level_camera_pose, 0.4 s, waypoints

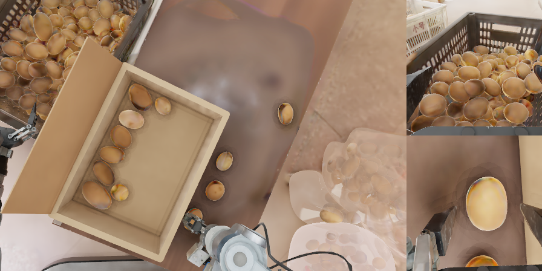R 93 965 -223, -24 97 6, -81 -24 53, 71. L -362 898 106, 16 27 95, 99 0 -17, 101. Camera 1000, 12 99 2, 99 -12 0
R523741194476597506419476553071 L409724277516527595599500483101

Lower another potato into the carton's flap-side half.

R523745194476597506419477553034
